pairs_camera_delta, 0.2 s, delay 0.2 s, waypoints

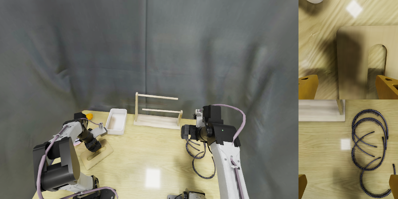R 226 168 633, 1 26 97, 100 9 -3, 94. L -325 263 784, 12 58 80, 65 57 -51, 64. Camera 808, 3 -68 -73

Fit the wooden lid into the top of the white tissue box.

R: position x=+0 y=+1 z=+0 rotation rx=+0.5 ry=+0.1 rz=-0.1 grip=+1 | L: position x=+2 y=+7 z=+2 rotation rx=-0.5 ry=+0.2 rz=-0.2 grip=+1
